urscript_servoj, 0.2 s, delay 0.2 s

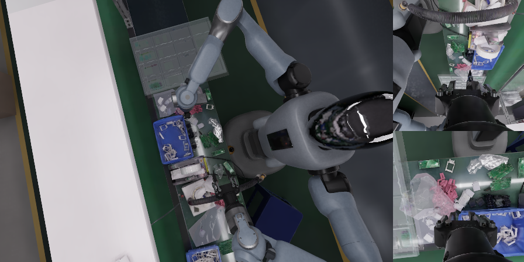R joints -134 -28 93 109 -15 38 -65, 423 -269 108, 7 1 -100, 8 100 2, 35. L joints 80 41 -59 -115 90 -16 -52, 358 50 368, 0 -71 -70, 100 0 0, 45. Camera 436 -23 1200, -4 -13 -99, -96 27 0
servoj([-2.3417, -0.4885, 1.6238, 1.8951, -0.2575, 0.6599, -1.1431]) # right
rq_move(168) # right
servoj([1.4009, 0.7087, -1.0364, -2.0067, 1.5626, -0.2825, -0.9012]) # left
rq_move(144) # left

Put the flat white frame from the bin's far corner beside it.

servoj([-2.2077, -0.8310, 1.3366, 1.5290, -0.4267, 0.8128, -0.6752]) # right
rq_move(170) # right
